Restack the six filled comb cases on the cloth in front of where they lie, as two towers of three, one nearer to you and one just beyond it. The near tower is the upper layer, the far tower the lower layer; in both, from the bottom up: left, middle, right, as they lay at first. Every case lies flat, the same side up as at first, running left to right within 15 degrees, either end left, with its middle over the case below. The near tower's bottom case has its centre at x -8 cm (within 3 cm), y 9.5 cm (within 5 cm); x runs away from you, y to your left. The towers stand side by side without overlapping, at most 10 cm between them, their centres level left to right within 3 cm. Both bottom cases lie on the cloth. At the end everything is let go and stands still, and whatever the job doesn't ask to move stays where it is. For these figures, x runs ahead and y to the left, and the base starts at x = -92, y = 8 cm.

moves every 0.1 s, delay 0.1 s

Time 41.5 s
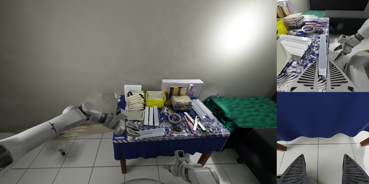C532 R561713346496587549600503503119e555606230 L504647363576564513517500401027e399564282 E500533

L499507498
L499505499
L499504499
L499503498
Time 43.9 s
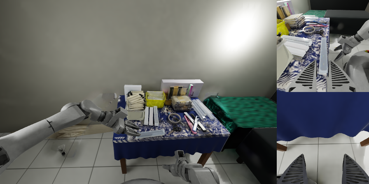C532 R561713346496587549600503503119e555606230 L503643364575565516520501402038e397563280 E500533

L514499510500484499495
L519502509499480499500
L523503510498478500500
L528504510498475500500
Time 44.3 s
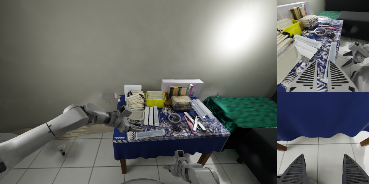C532 R561713346496587549600503503119e555606230 L509642372567565537547502412033e400570277 E500533

L530503513499473499500
L534503511498472498500
L537502511498471498500
L539501511499472498500
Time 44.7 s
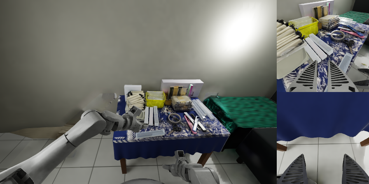C532 R561713346496587549600503503119e555606230 L517642382544565562579504439033e418587275 E500533

L540501511499473497500
L535501513499474497500
L535502511498476497500
L530501511499479497500e566500499
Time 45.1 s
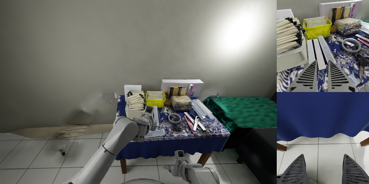C532 R561713346496587549600503503119e555606230 L527643389519564574596503474033e448599272 E500533

L527501510500482498500
L517501508500487499500
L514500505500492499500
L507500503500496499500
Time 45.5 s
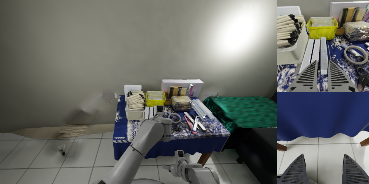C532 R561713346496587549600503503119e555606230 L534645392505564576600501493033e465598273 E500533

L503499501
hold
Le504501496
Le504501496
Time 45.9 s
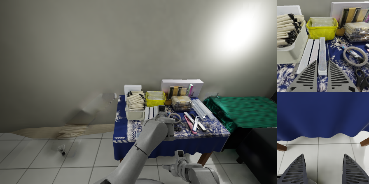C532 R561713346496587549600503503119e555606230 L534644393504564577600501494033e468597273 E500533

L503501498
hold
hold
L501503501
L501505503
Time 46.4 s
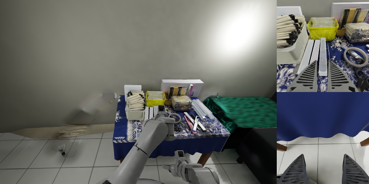C532 R561713346496587549600503503119e555606230 L535645393505564576600500494033e468597273 E500533

L500508503
L499509504
L498509503
L498507502
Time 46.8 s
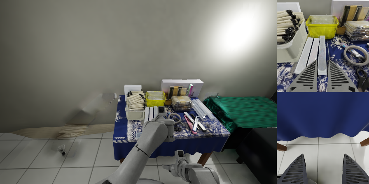C532 R561713346496587549600503503119e555606230 L535649393505565576600500494033e468597273 E500533

L499503502
hold
L499499501501501501494
L499498501501501501494
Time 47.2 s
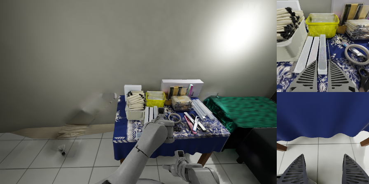C532 R561713346496587549600503503119e555606230 L535650393505565576600500493030e468597273 E500533

L499499502500500500488
L500500501500500500488
L500500501500500500488
L500499500500500500494
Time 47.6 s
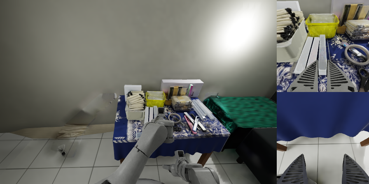C532 R561713346496587549600503503119e555606230 L535650394505564576600500493028e468597273 E500533

L500500500500500500494
L500496499500500500494
L500493499500500500504
L499488497
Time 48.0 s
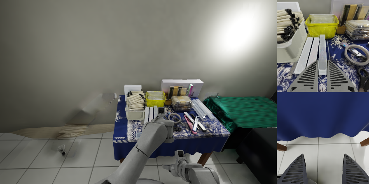C532 R561713346496587549600503503119e555606230 L535648394505564577600501493028e468597273 E500533

L499486496
L498489493500502500500
L496492491499505499500
L490498487499511500500
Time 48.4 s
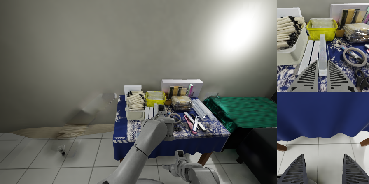C532 R561713346496587549600503503119e555606230 L534643392507564577599501490028e464598272 E500533

L486501485500515500500e461510492
L479504482500520501500e443507495
L476504480499523501500
L469503480500526502500
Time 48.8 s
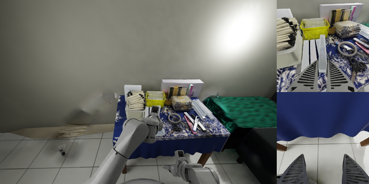C532 R561713346496587549600503503119e555606230 L530643384529564571593499463028e445598271 E500533

L467501482501528502500
L464502482501529502500
L463500484501529502500
L464500484501529502500e434437514
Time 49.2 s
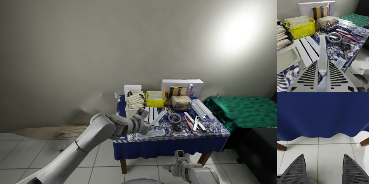C532 R561713346496587549600503503119e555606230 L522643374557564552569498427028e415586274 E500533

L463499487501528502500
L463498492502525502500
L468496494502523501500
L475496494502520500500
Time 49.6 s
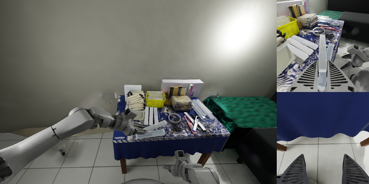C532 R561713346496587549600503503119e555606230 L511644365572565526536498407028e399568278 E500533

L480495496502517500500
L487497497501512500500
L491497499501508500500
L496499500501504500500
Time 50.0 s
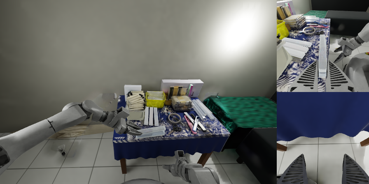C532 R561713346496587549600503503119e555606230 L504643363575565513518500402028e398562282 E500533

L499501501
L501505500
L501507500
L501506499
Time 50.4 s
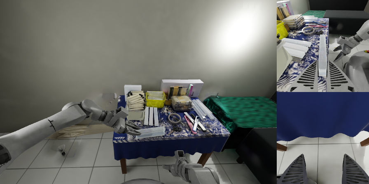C532 R561713346496587549600503503119e555606230 L504644363575565513517501401028e398562282 E500533

L501505499
L501503499
L501502499
L501501499
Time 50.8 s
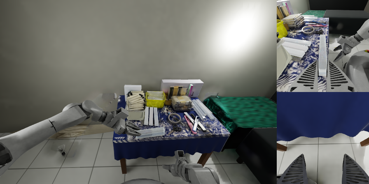C532 R561713346496587549600503503119e555606230 L504645363575564513516500401028e398562282 E500533

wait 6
L500500500500500500514
L500500500500500500512
L500500500500500500509
hold
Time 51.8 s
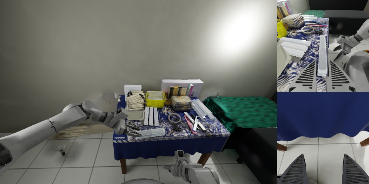C532 R561713346496587549600503503119e555606230 L504645363575564513516500401038e398562282 E500533

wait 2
L499497500
L498494500
L497488500
L497483500
L499484502499497500500
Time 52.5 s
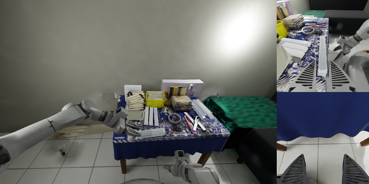C532 R561713346496587549600503503119e555606230 L504642363575565513516501401038e397562282 E500533

L502487504499495500500
L506493509500489500494
L509498511500485500494
L512502510499481500488
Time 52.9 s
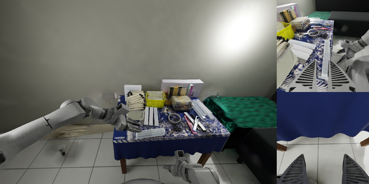C532 R561713346496587549600503503119e555606230 L505638368572565524531501405032e397563279 E500533

L515502512499478499488
L518503512498476499488
L520504513498474500489
L524502513498473499490
